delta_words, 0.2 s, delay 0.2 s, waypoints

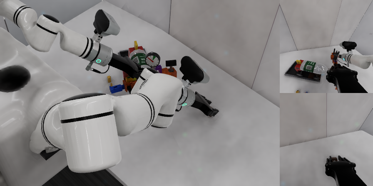R 231 973 791, 64 70 32, 46 -1 -89, 38. L 15 827 803, 77 62 15, 33 -19 -92, 8. Camera 1012, 0 75 66, 100 0 0

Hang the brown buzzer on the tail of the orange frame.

R right 6 down 8 away 6 tipaway 0 close 5 L right 0 tipaway 0 close 8
